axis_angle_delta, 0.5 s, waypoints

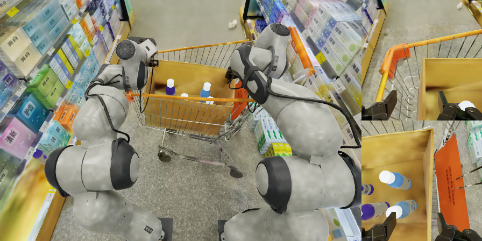R 594 -205 769, 30 19 -93, -15 -96 -24, 67. L 708 236 803, 71 -1 -70, -7 -100 -6, 65. Camera -135 3 1427, 61 6 -79, 4 -100 -4

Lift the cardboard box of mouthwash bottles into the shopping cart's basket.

right position: -2.4 -0.1 8.2; rotation: -0.87 -0.35 -0.34 7.1; gripper: 8.8
left position: -2.4 0.3 5.2; rotation: -0.97 0.24 0.00 1.7; gripper: 8.8
